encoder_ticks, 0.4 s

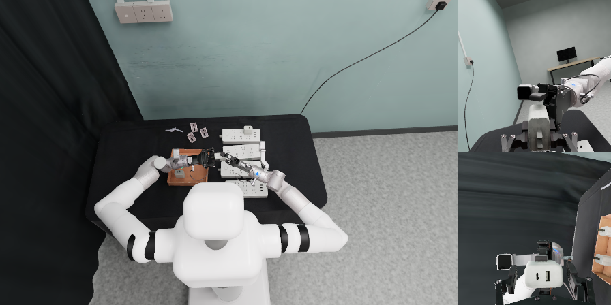R joints 12 46 -35 -109 119 23 14, 417 -31 239, 48 87 11, 23 0 -97, 69. L joints -55 43 81 -73 -69 -41 -57, 419 3 237, -2 -98 21, -97 -3 -22, 27. Camera -197 -34 1317, 51 -2 -86, -5 -100 -1
2185,2574,1651,807,3398,2312,2203,69,1427,2532,2972,1212,1261,1584,1403,27

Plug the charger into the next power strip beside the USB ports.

2184,2573,1649,809,3398,2313,2203,70,1427,2532,2972,1212,1261,1584,1403,0
